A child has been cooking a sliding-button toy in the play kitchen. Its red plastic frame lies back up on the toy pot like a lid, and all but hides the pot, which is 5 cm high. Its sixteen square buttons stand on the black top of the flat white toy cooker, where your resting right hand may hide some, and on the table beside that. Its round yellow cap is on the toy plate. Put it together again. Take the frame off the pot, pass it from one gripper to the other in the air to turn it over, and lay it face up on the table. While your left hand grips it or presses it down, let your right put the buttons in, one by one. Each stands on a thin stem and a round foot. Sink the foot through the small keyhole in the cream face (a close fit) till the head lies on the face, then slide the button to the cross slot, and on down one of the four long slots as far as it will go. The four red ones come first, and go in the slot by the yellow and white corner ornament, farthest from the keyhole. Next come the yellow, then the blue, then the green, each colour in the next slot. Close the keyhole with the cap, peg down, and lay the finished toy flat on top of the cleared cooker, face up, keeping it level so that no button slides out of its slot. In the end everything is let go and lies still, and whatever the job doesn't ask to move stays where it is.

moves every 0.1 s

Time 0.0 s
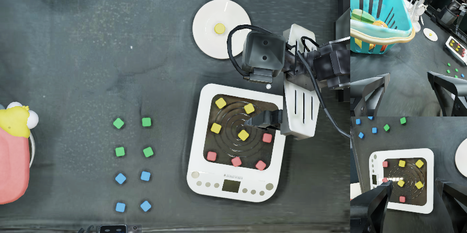C596 R546695253451585479511530595063 L444693288584552518457544579063

R485498498500501499500
R470496495500502498500
R459492493
R455490492499502500500
R453489492499503501500
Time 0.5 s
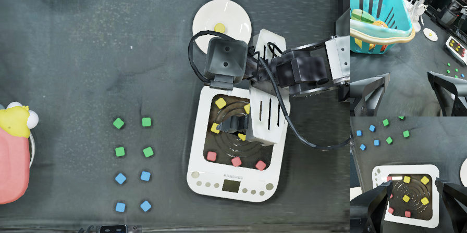C596 R534696251455587480514529595063 L444693288584552518457544579063

R453489492499503501500
R453488491499503502500
R453488492498503503500
R453486492498502504500
R453487492498502504500
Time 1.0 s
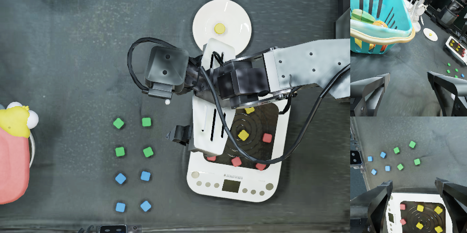C596 R516694247454587481517530594063 L444693288584552518457544579063

R453486492498503505500
R453486492498502505500
R453485492497502505500
R453484492497502506500
R453484492498503506500
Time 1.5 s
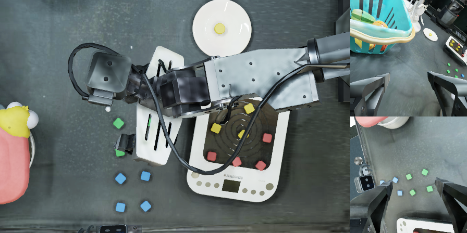C596 R497693244451585480519532593063 L444693288584552518457544579063

R453483491498502507500
R454483491497502507500
R457482491497502507500
R467482494498502506500
R473483496498501506500
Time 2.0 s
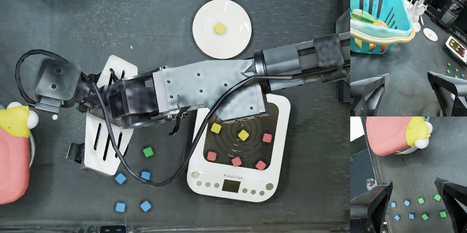C596 R482692241446582480519535592063 L444693288584552518457544579063

R474482495498501506500
R475481496498501506500
R478482497498501506500
R481482496498501505500
R484482497498501505500
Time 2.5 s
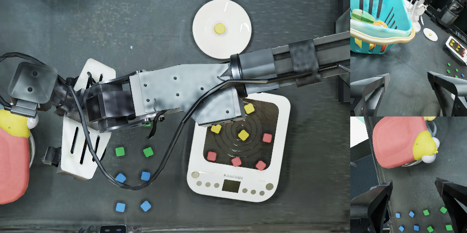C596 R474692240444580479519537591063 L444693288584552518457544579063

R485481498498501505500
R486482498498501505500
R486481498499501505500
R486482498499501505500
R489482498499501505500
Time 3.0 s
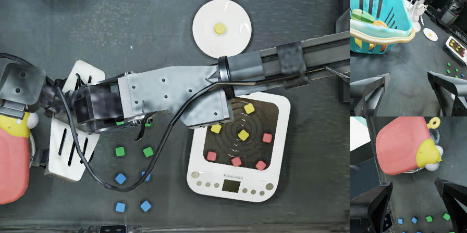C596 R471691239443579479519537591063 L444693288584552518457544579063

R492482498498501504500
R494481498498501504500
R494481498499501504500
R495481499499500504500
R495482498499500504500
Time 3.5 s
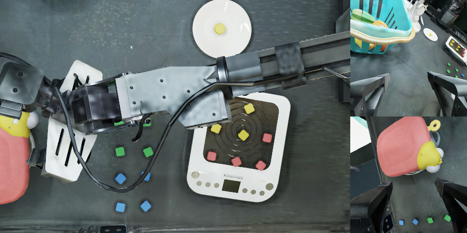C596 R470691239442579480519538591063 L444693288584552518457544579063

R496484498499500503500
R498487499
R499490499
R499492499
R500494499
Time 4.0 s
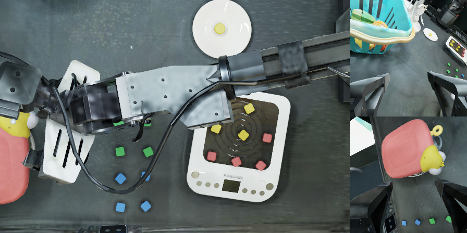C596 R469688239440577479518539590063 L444693288584552518457544579063

R500498500
R501499499
hold
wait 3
R501502495493504503490
R502503490486507506490
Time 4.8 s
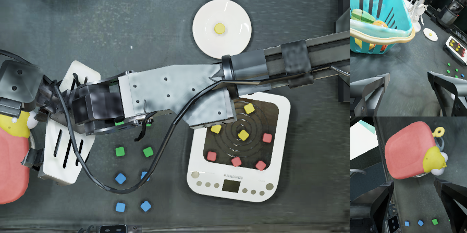C596 R469686238437574477519544588056 L444693288584552518457543579063

R504506487483510507494
R505509486482512506500
R506511485483513506500
R507511484484514506500
R507511484485515506500
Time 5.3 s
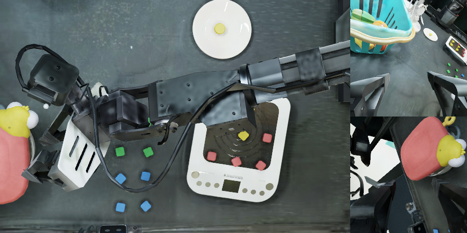C596 R469687232424559472529568567053 L444693288584552518457543579063

R507512485487516507500
R507512485489516507500
R508514485490518506500
R509517485491520504500
R509522486492521503500
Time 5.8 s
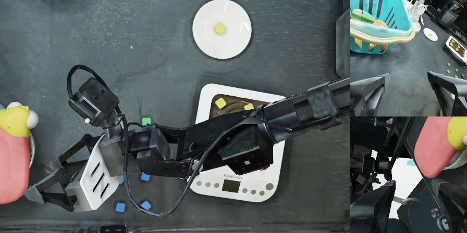C596 R470686224411543484533584543053 L444693288584552518457543579063

R509525487495520503500
R509526488496520503500
R508524488497521503500
R506521487497521503500
R505518487497522503500
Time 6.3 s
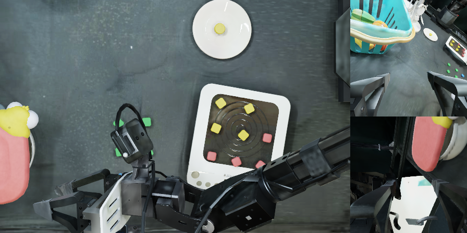C596 R473690218407536509537590522053 L444693288584552518457543579063

R506518488498521502500
R506518489498521502500
R506518489498521501500
R504518490497521501500
R503518491496521500500
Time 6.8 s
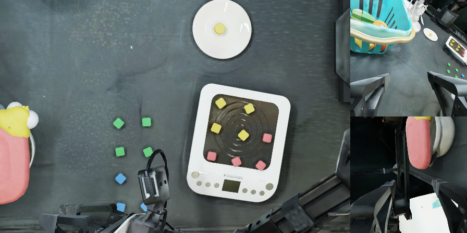C596 R475693213413534537536593501053 L444693288584552518457544579063

R496520498498513499500
R491520503501506498500
R488520507503502498500
R491516509503501498500
R492514509504500499500
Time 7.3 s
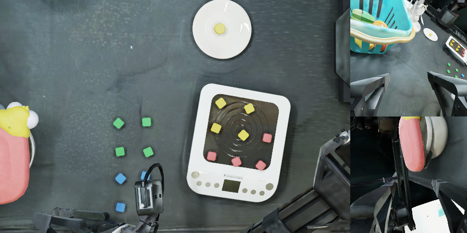C596 R472696213417535543536593494053 L444693288584552518457544579063

R493514507504500499500
R493514506503499499500
R492514507503499498500
R492514507503500498500
R492514507503500499500
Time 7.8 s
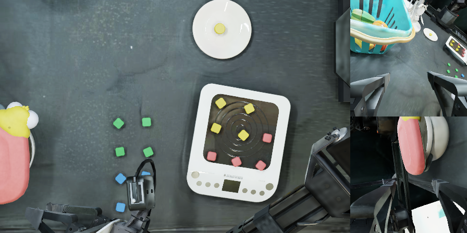C596 R469698214417535543536593494053 L444693288584552518457544579063

R494513506503499498500
R496512505504499498500
R498512505504499498500
R499511504504499498500
R499512505504500498500
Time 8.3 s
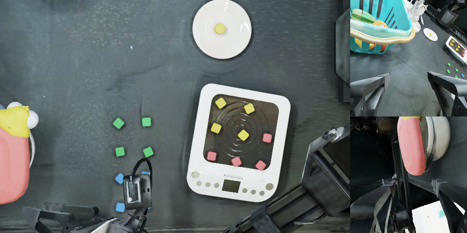C596 R468698214417535543536593494053 L444693288584552518457544579063

R499512505504500498500
R500512505503500498500
R500511505503500498500
R502509501
R502506498
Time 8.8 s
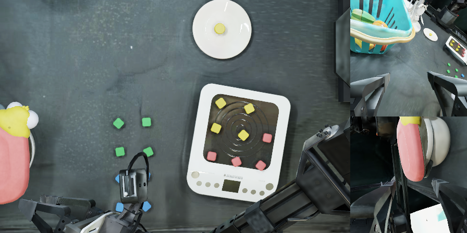C596 R467700217417534545536593496053 L444693288584552518457544579063

R503505496
R503504496
R499507498
R496510500
R496509501
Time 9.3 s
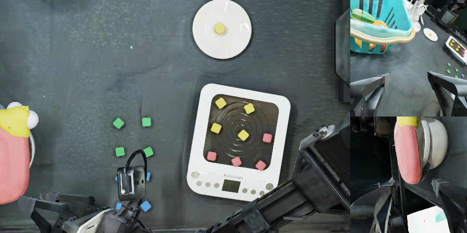C596 R466703218418535545538593498053 L444693288584552518457544579063

R495505499499498501500
R493499499498498502500
R492499501
R492500502
R491500503
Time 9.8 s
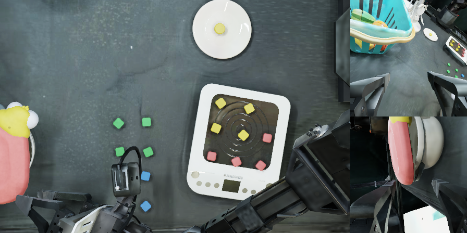C596 R465706218417535543538592499053 L444693288584552518457544579063

R490498504
R491496504
R493493503
R494492503
R494490503
R495491503
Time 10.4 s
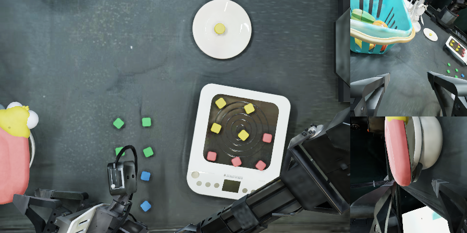C596 R463708218417535542538592499053 L444693288584552518457544579063

R495491503
R496493503
R497494502
R498495502
R500497501
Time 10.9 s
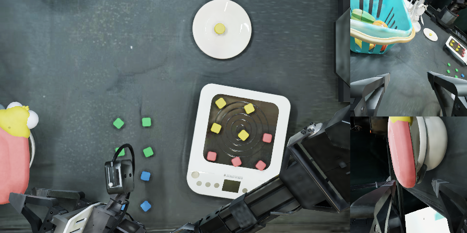C596 R462706218416534543537593498053 L444693288584552518457544579063

R501498499
R500498500
hold
R500498499
R500498499
R500498501
R500498499
R500498499
hold
hold
R500498499
hold
hold
R500498499
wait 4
R494502504
R489503508500498500500
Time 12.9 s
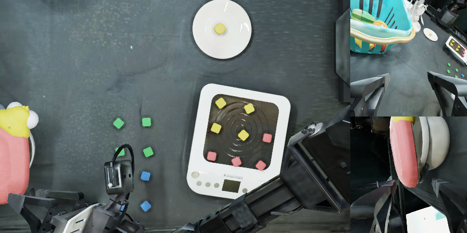C596 R462705218416534542537593498053 L444693288584552518457544579063

R490503508500499500481
R493503508500500500481
R497502504501500501481
R498501501502500502491
R499498501504500504490
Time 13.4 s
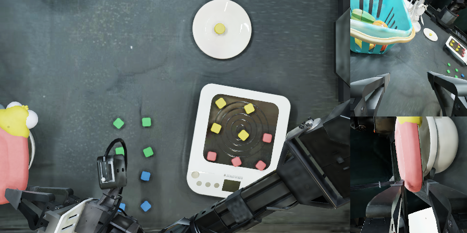C596 R459704220415532542535594499026 L444693288584552518457544579063

R499497502505501507493
R500495501507501509475
R501496500509500509478
R502496498508500508482
R502495498508500507483
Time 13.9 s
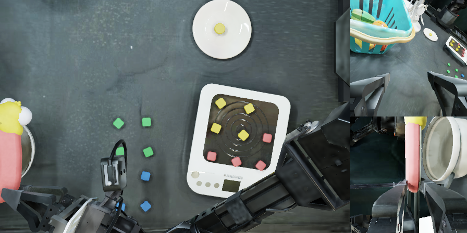C596 R458696221412516545521598506018 L444693288584552518457544579063

R502492498505500504483
R502490498503500501490
R501493499
R501494499
R501497499
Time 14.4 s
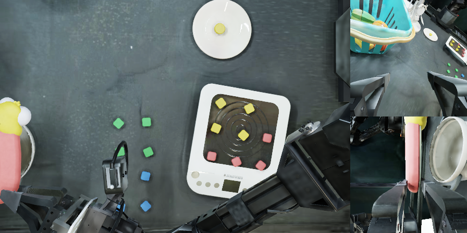C596 R459694221412513546519598509018 L444693288584552518457544579063

R501498499
hold
R501499499
hold
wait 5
R508488503
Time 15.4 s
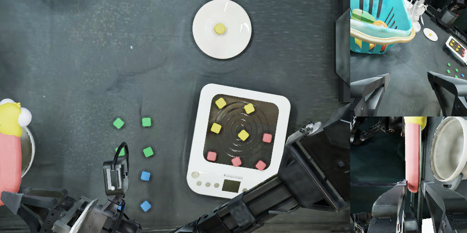C596 R459693221412513546519598509018 L444693288584552518457544579063

R517475505
R516475504
R518478505502494497490
R520481509505490493490
R518486511506485491490
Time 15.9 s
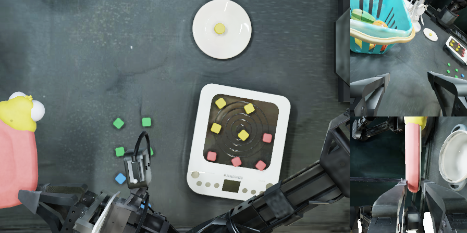C596 R467681223409515539522597515018 L444693288584552518457544579063

R514493511506483490490
R511501515506482489490
R510503515506482489490
R511503516506482489490
R512504515506482489490
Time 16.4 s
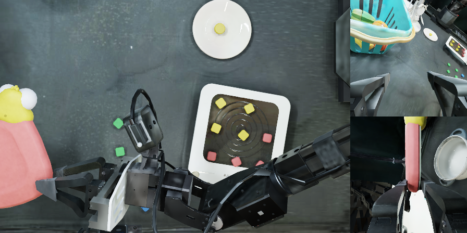C596 R473678227404526513529591530018 L444693288584552518457544579063

R513505515506482488490
R513506516506482488490
R514505516506482489490
R515505517506482489490
R515506516507482489490
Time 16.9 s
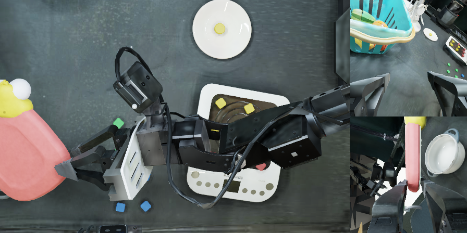C596 R480676232408539489529583547018 L444693288584552518457544579063

R515507517508482488490
R516507517509482488490
R516506517508483488490
R516507517508484488490 L506495494494499495500
R515507517509485488490 L511492487488499490500
